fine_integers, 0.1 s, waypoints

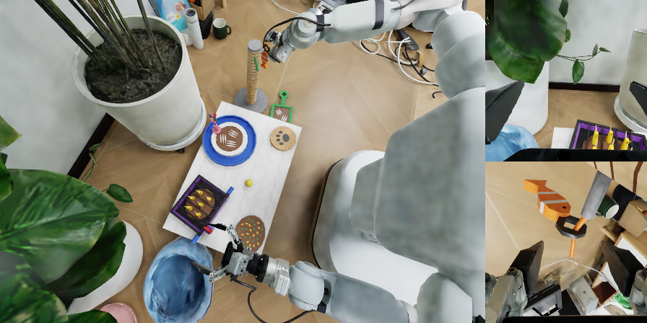R 486 -561 356, 43 -50 -76, 86 -3 51, 59. L 454 276 489, 100 -1 -1, -1 -100 4, 100. Camera 357 189 1068, 10 -27 -96, -94 -33 0
48571,-56083,35577,18620,15607,112,5932,45357,27640,48916,22135,322,21807,9980

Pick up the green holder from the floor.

44931,-53900,37320,18758,16544,203,7546,45357,27640,48916,22135,322,21807,9980
